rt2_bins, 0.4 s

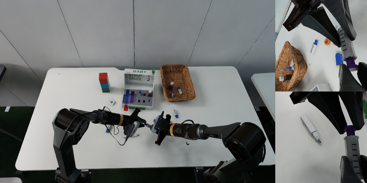R 241 -58 100, 35 61 -71, 89 -46 5, 17. L 266 -2 107, 7 -83 -55, -51 44 -74, 18. Camera -89 43 963, 55 -2 -84, -2 -100 1

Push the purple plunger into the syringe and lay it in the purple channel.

0 128 128 127 127 128 127 254 128 128 128 128 127 129 242
